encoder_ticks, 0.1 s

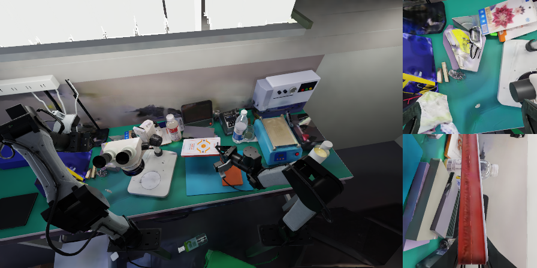R joints 30 96 28 57 -16 -97, 347 -56 141, 68 71 -17, 7 17 98, 15. L joints 41 89 110 -87 18 37, 273 482 315, 49 2 -87, 1 -100 -2, 98. Camera -129 21 862, 62 0 -78, -3 -100 -2
2391,3136,2370,2695,1868,946,15,2517,3066,3303,1055,2251,2470,98

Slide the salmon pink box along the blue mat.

2497,3032,2284,2703,2052,971,0,2517,3066,3303,1055,2251,2470,98
